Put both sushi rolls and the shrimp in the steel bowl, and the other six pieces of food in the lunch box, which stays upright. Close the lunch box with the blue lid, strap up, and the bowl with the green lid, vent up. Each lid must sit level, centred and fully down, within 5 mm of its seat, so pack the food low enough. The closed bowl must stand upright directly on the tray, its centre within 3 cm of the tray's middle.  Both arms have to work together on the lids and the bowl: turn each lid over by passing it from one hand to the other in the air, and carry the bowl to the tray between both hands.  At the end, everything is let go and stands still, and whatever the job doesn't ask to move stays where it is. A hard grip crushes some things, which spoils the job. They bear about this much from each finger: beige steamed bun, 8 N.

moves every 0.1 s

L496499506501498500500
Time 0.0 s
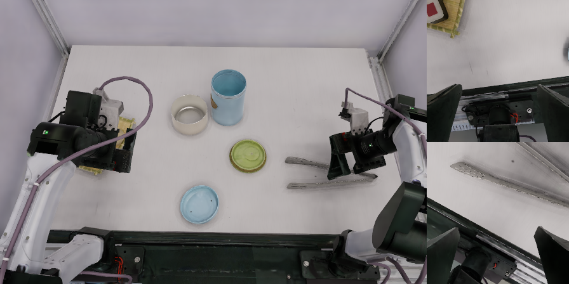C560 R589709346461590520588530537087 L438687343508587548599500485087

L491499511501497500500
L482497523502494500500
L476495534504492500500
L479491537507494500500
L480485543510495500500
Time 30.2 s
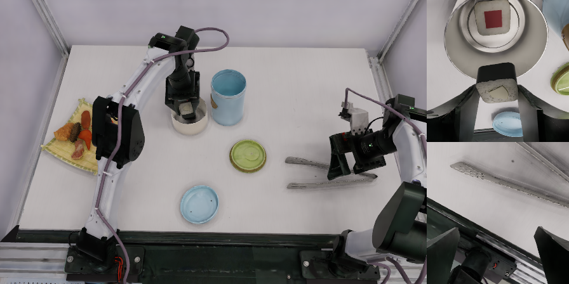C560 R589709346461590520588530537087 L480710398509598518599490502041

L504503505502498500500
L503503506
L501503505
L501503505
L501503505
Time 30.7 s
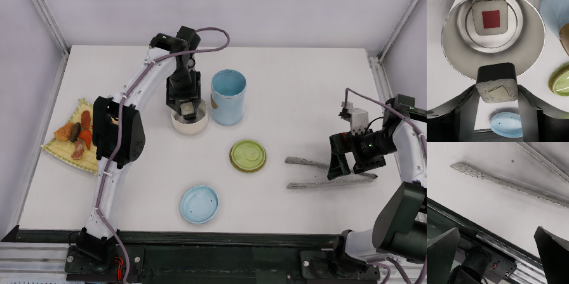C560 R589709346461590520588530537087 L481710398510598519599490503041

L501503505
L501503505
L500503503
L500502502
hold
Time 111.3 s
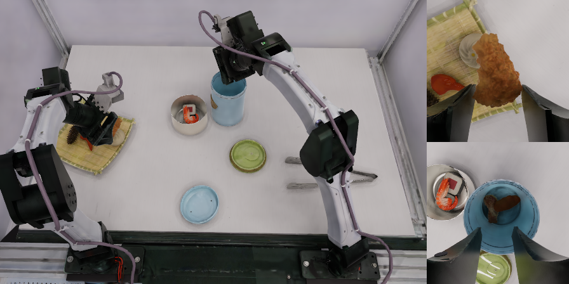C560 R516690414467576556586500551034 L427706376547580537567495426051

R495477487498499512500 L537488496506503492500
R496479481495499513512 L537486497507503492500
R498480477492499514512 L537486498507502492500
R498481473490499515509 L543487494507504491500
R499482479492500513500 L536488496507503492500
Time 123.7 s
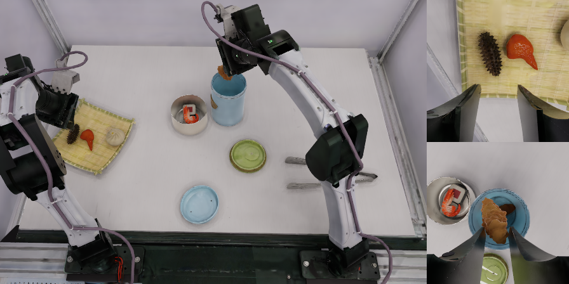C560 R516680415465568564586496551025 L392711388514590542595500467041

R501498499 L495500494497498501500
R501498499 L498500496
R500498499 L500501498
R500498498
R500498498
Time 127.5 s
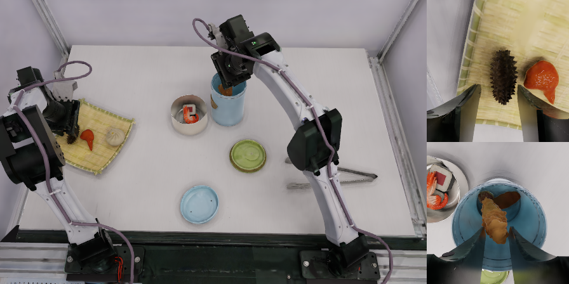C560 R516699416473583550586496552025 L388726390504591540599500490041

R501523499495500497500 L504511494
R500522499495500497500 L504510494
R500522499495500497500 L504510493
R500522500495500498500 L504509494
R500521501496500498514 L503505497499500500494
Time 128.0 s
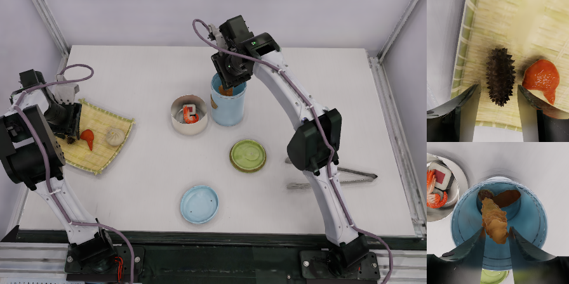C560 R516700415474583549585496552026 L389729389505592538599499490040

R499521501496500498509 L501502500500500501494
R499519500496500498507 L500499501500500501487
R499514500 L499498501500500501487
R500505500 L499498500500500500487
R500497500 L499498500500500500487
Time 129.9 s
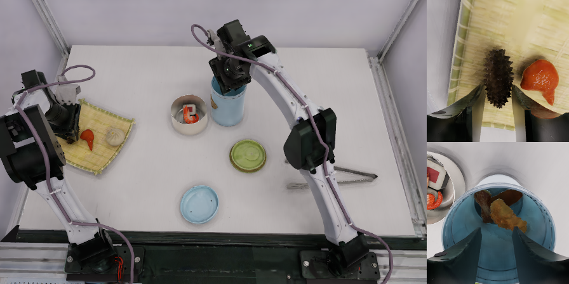C560 R516705416476585546585497552034 L390729388504593537599499490028

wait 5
L499496501
L499492501
L503481499501501500500
L508471497502502499500
R500497499502499501500 L521466492503505498500
R501493499503499502500 L531459490506508497500
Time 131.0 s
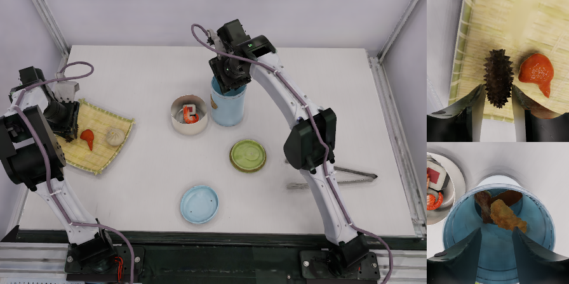C560 R516706416476586546586497552034 L390724388505592538599499489028

R501491499504499502500 L536459491507510496500
R500474500508500504500 L545468487508512494500
R499461500511499506500 L550481481506514492500
R500453499513499507500 L555491476504515491500
R500455501513500507500 L545492482504513493500
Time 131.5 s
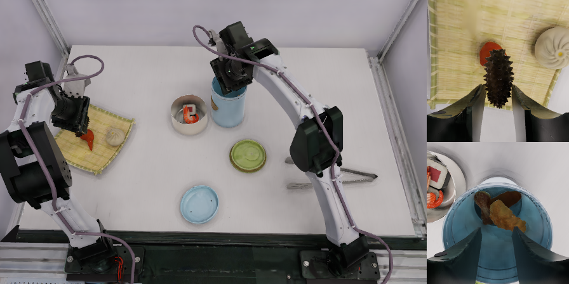C560 R516704415474584548586497552034 L402714386512589545598498479028

R499455501513500508500 L545489485506513493500
R498458500512500508500 L545487486507514493500
R499460498510500509500 L550487483508515493500
R499465498509499508500 L543488487508513494500
R499468493506499509506 L544488488508513493500
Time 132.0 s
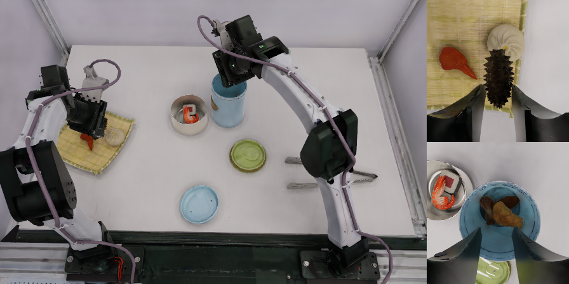C560 R516692414468576556586498551035 L418708381524585548593494464028

R498472488503499510506 L544488489509513493500
R499474483500499511505 L549488487509515493500
R499477486500499510500 L542490488508513493500
R500478483498499511507 L542487489509512493500
R501480480495499512507 L542488489509512492500
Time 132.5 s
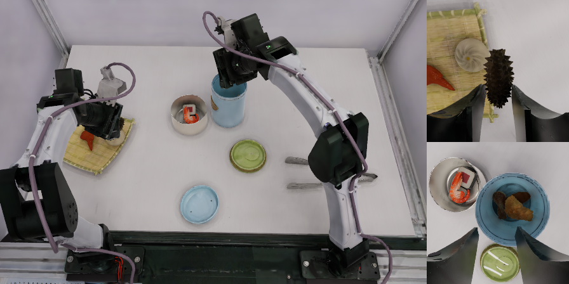C560 R515688409461575554585507552044 L432704377535579550587493450028

R502483474491499513505 L549488486509514492500
R502484477492499511500 L543490488507512492500
R502485473491499511508 L542489489507511492500
R502487470489498511508 L542489489507510491500
R503488466487498511505 L549489486507512491500
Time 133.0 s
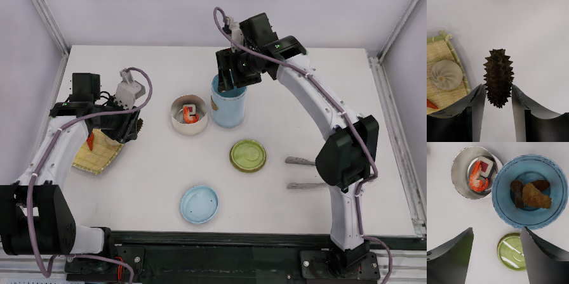C560 R515686402452575545583523551054 L447700373546573550578494438028

R503488471490498510500 L542490487507511491500
R503488470490498510500 L541488488507511491500
R502488468489498511500 L541489488507510491500
R502487466487498512500 L547488486507512491500
R502487471489498510500 L542490487506511492500
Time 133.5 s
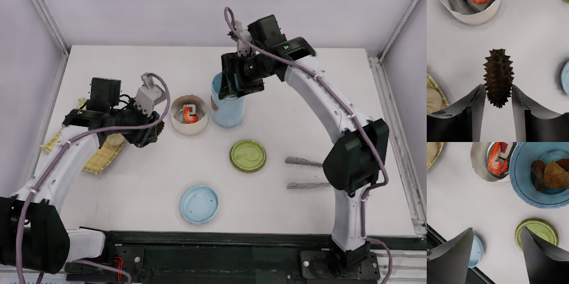C560 R515685394443575535579538547054 L462695369557567548567494426028

R502487470489498510500 L541489488507510492500
R502488468488498511500 L540489488507510492500
R502489464487498512500 L546488486508512491500
R503489469489498510500 L538489489507510492500
R502487469489498511500 L537488490507509492500
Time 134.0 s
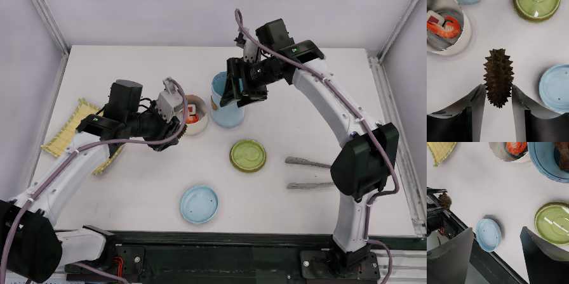C560 R515684385436573525575552541054 L476691365568560543556496417028

R501487468488497512500 L539488489507510492500
R502488464486497513500 L545486487508512492500
R502489470489497511500 L537489490508509493500
R499490466488497512500 L536491492508508492500
R495491463488497512500 L535493494508508492500
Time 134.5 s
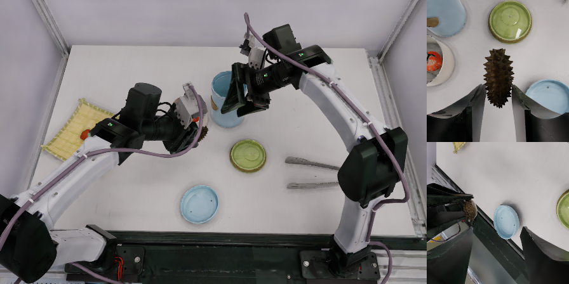C560 R514683377429569515569564535054 L489687361576553538545499411028

R495493468490497511500 L529496495506506494500
R489496474493498510500 L521502497504504495500
R485499480497498509500 L513507500503502497500
R483503480498498507500 L509509501502501497500
R486500484499497506500 L507509500
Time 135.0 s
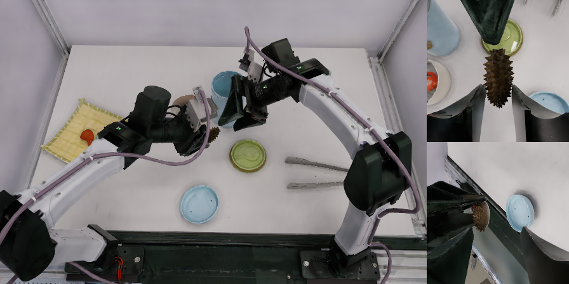C560 R511687368425565507565572526054 L497685359581547535539502408028

R487497488501498506500 L505508500
R490497491502498505500 L504507500
R491500490502498504500 L504507500
R490500489502498504500 L503507500
R491500490502498503500 L503503500
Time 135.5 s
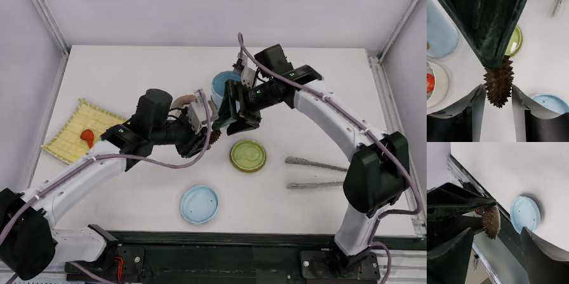C560 R507689366423564506563573526054 L497687359581547535539502408028

R494499491502499503500 L502500501
R494498492503499503500
R495500492502499502500
R497499493502499502500
R498497494503499502500
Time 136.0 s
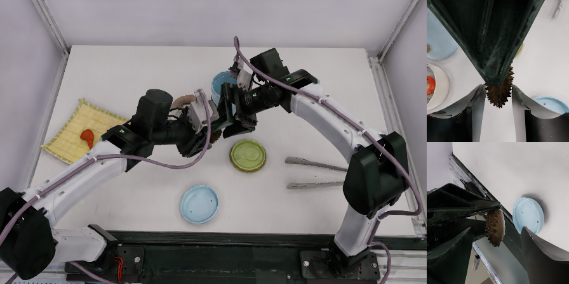C560 R505690365422563506562574526054 L498687360582545535539502408028

R500498495503499502500
R501498495
R501497494502499501494
R501496494502499501494
R501496495502499501487
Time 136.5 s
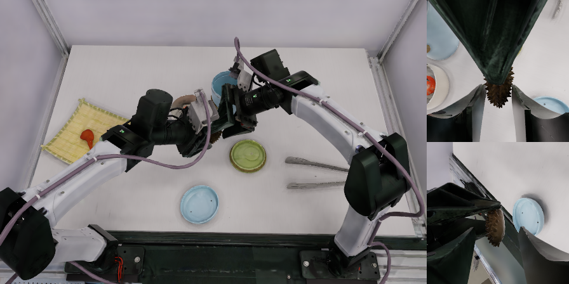C560 R505690365422562506561574527047 L498687360582545535539502408028

R500497496502499501487
R500500498501500500487
R499502500500500500487
R499502500500500500487
R500502501500500500487
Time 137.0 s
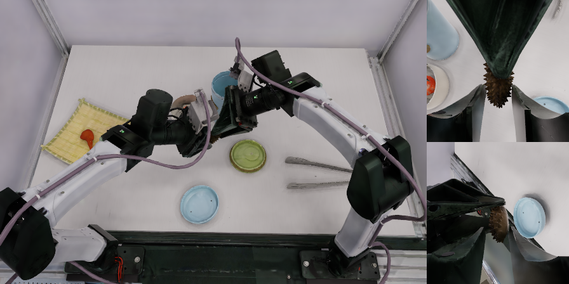C560 R505689364421561507561574528024 L498687360582545535539502408028

R500502501499500500487
R500501500499500500488
R499500500500500500489
R499500500500500500489
R500500500500500500494
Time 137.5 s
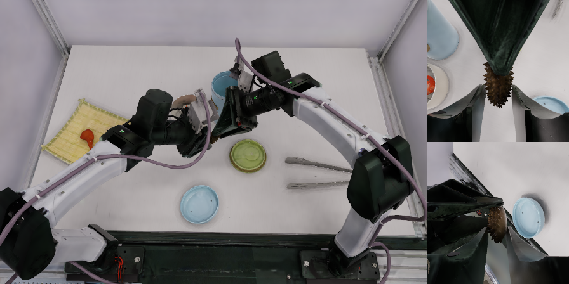C560 R505689364422562507561574528019 L498687359582546535539502408028

R500500500500500500494
R500500500500500500494
R499500500500500500504
R500500500
hold
L500500499500500500520
L500500499500500500520
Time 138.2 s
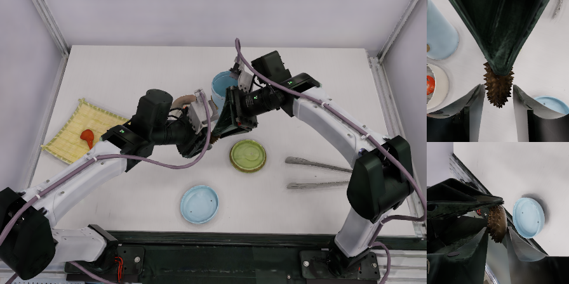C560 R505689364422562507561574528019 L498687359582546535539502408038

L500500500500500500516
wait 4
R503496502 L496503498
R507493504 L492507496
R514486511502500499500 L481514496499498501500
R518479517504500497500 L472514497499496501500
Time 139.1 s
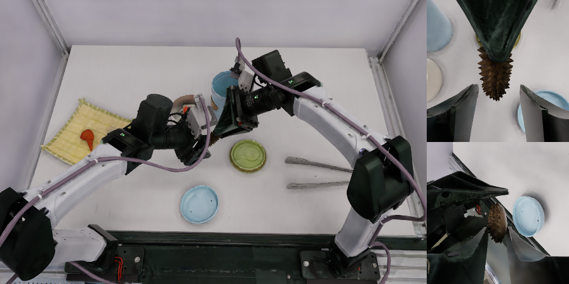C560 R506688364422562508561574528019 L495692358580549534540499408047

R518477528509500495500 L463508504499492500500
R516485533512501492500 L458504509498489501500
R513499527509501490500 L465502508498491501500
R512507529510502486500 L465504509496490503500
R511506533512503485500 L463506509494489504500
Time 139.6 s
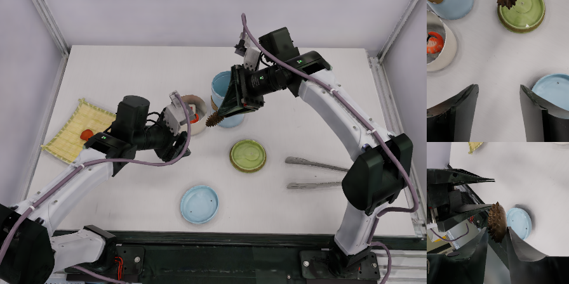C560 R509679374424563516564567537019 L482695361574552543552497415047

R510504535513503486500 L464506509494489504500
R510503536515504485500 L461504511494487504506
R510504537516504484500 L461503513494486504506
R509504536515504485500 L463501515495487504500
R509506538516504485500 L461500518495486505500
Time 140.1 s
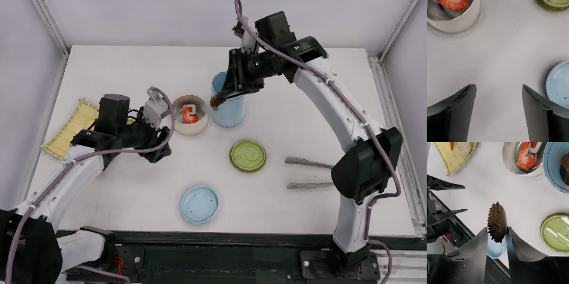C560 R511676387433568532573551545019 L467700364563560549567490427052

R508507538516504484500 L459499521495485506500
R508508535515503485500 L462497520496486506500
R508507538516503485500 L459498520495485506500
R508508539517504484500 L458499520495485506500
R508506539517504485500 L460499519495486506500
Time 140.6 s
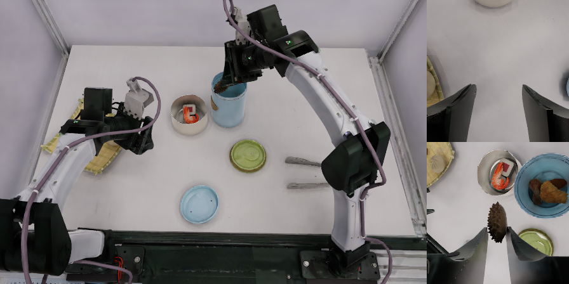C560 R513677399445570546581530550019 L452703370548569554582487444052

R507506541519504485500 L457500520495485506500
R506504544520504486500 L457499520495485507500
R506502543520504487500 L459498519495486507500
R505503542519504488500 L457499520495485507500
R505505538518504489500 L455500519494484507500
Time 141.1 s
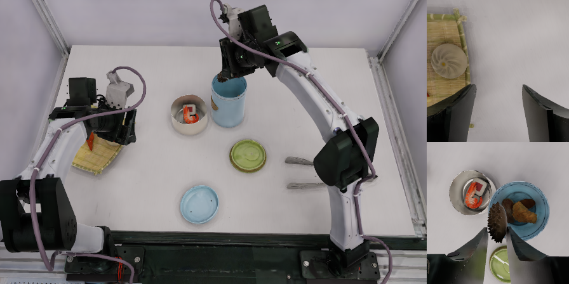C560 R514678409455568558585512552019 L439705375535576554590488459052

R504505534516503491500 L457499518495485506500
R504508528512503492500 L455500518494484506500
R504513522508502493500 L455500518493483506500
R504516517505502494500 L458499517494483506500
R504516513503502495500 L456500517493482506500
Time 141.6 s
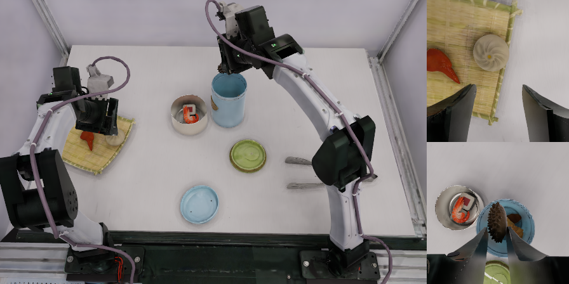C560 R514677415458562566585501553019 L423709382519584551597491479052

R503514511503502496500 L456500516493482506500
R503511511503502496500 L457499516493482506500
R503510510502502496500 L460499514494484506500
R503507509502502496500 L466499510495486505500
R503506508502502497500 L471497508496488504500
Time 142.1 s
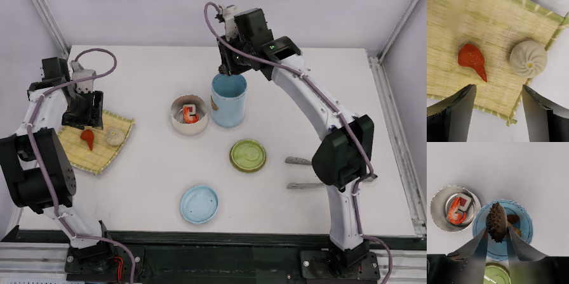C560 R514679416460563567585499552019 L410711387506589546600495496052

R503506508502502497500 L475496507497489504500
R502503506 L478495506497491503500
R501501503 L482495505498492503500
L483495505498493502500
L484495505498493502500
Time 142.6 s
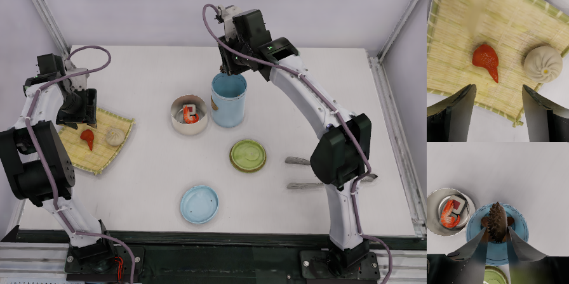C560 R515680418463562569586496551019 L405712388501590543600498504052

L483495506498493502500
L483495506499493503500
L486495504499494502500
L489494502500495502500
L491493502500496502500
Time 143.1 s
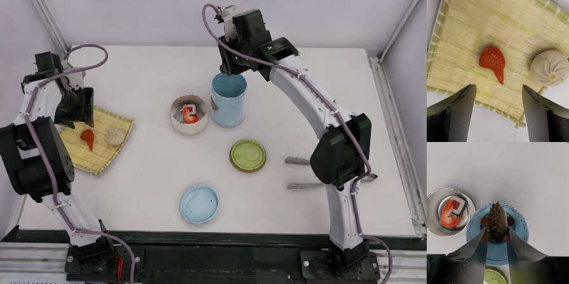C560 R515680418463562569586496551019 L403712389498591541600499507052

L491493503501496502500
L492493503501497502500
L492493503501497501500
L493493503
L495496502
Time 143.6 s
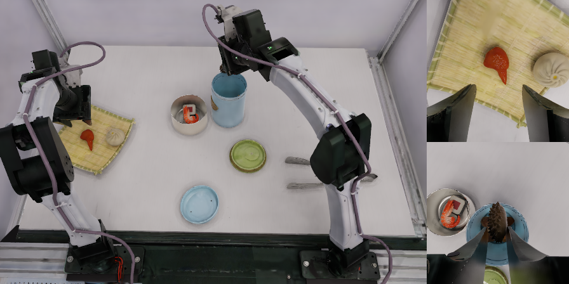C560 R515680418463562569586496551019 L401710390496591542600500510052

L498499500
L500502499
L501502499
hold
hold
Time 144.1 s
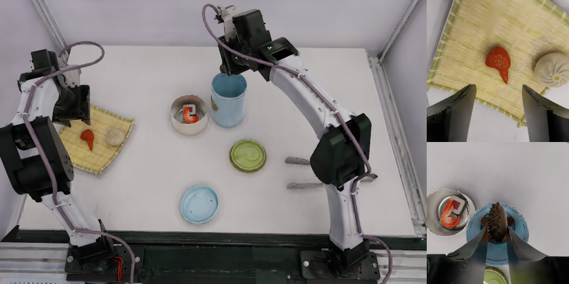C560 R515681418463562569586496551019 L401711389496591541599500510052

hold
R500503499497500499500 L500506500
R499505499495499498500 L500512500499500500500
R499516498491499495500 L500525500498500500500
R498525498487499493500 L500538500497500500500
R499538496485499492500 L500545499497500500500
R501545494485500492500 L500544499
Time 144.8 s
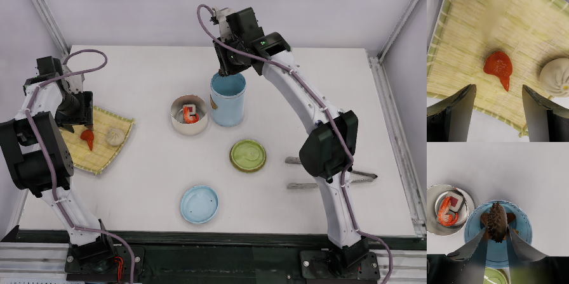C560 R514687420466570563586496551019 L401720389497593537599499511052

R503542491487500493500 L500532501
R503534493489500494500 L499522504
R502525495492500495500 L499516504503501502500
R501522497493500496500 L500516503
R501519498494500497500 L501517500
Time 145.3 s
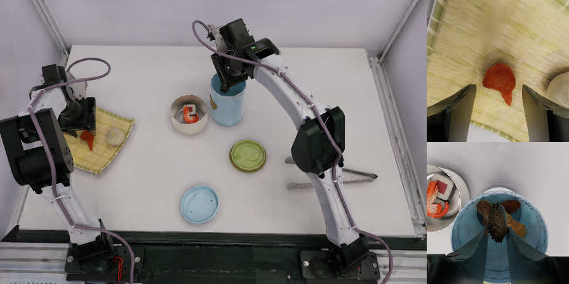C560 R514700418471579554585496552019 L400726389496592538599500511052

R501511498496500498500 L501515499
R501507499497500498500 L501512499
R501504500 L501510499
R500505500497500499500 L502510498
R501508499497500498500 L502510497
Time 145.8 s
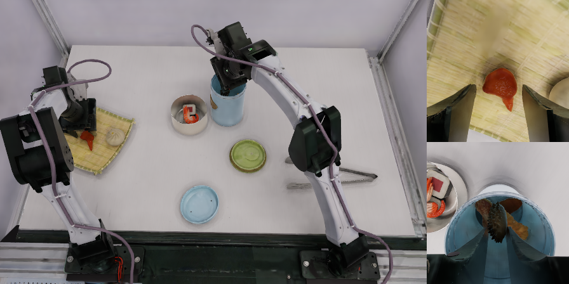C560 R514705418472582551585496552019 L400727390496592539599500511052

R501509499497500498500 L503511497
R502509498497500498500 L502510497
R501507498 L503510497
R501506499 L502509496
R501505498 L502509496
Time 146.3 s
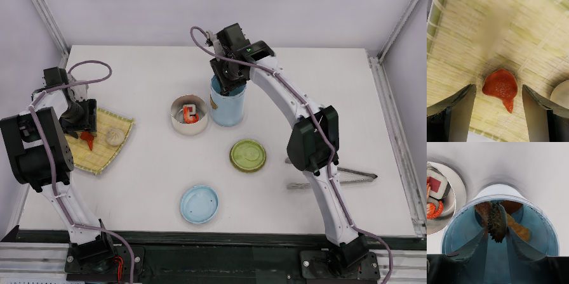C560 R514707418473582550585496552019 L400729390496592538599500511052

R501505498 L502507497
R501503498 L501504499
R501503498498500499514 L500501501501500500494
R501503498498500499509 L500500501500500500494
R501502499499500500507 L500500500500500500487
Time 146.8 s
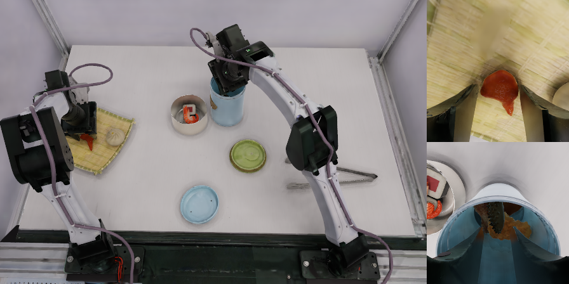C560 R514708418474583549585496552029 L400730389495592538599500511046

L500500500500500500487
L500499500500500500487
L500500500500500500487
L500499500500500500494
L500499500500500500494
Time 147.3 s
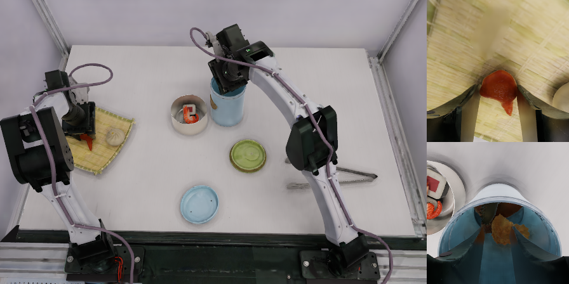C560 R514708418474583549585496552028 L400730389495592538599500511040

L500500500500500500494
L500499500500500500504
hold
R500497500
R500496500
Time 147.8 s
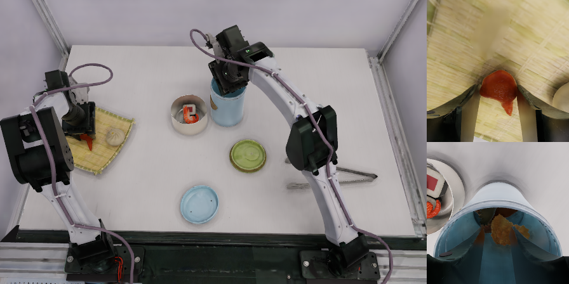C560 R514709417474584548585497552028 L400730389495592538599500511040

R500496500
R500496500
R500496500
R499496500
R500496500
R499496500
R499497500
R499496500
R500496500
R500497500
R499497500
R499497500
R500497500
R500497500
R500497500
R500497500
R500498500
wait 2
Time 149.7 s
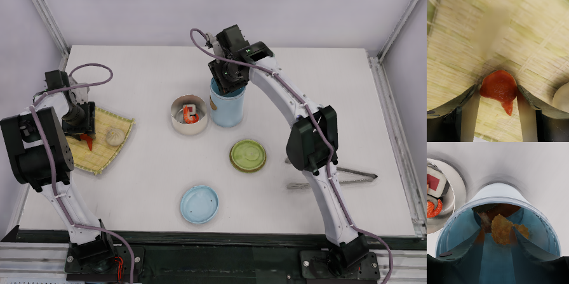C560 R514708417473583548585497553028 L400730389495592538599500511040

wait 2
L500496500
L500492500
L503481499500501500500
L506469499501503499500
L515460498505507499500
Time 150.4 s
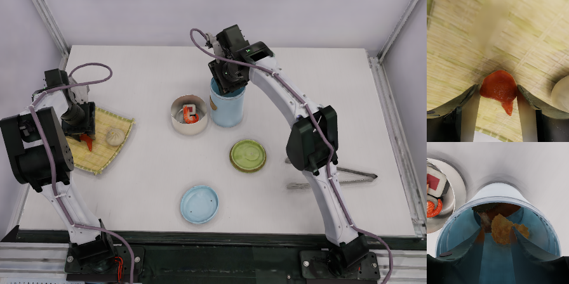C560 R514708417473583548585497553028 L401728388496593536599500511040

L525453497508511498500
L526459498509512498500
L536467494509515497500
L541479489508517495500
L542488485506518495500
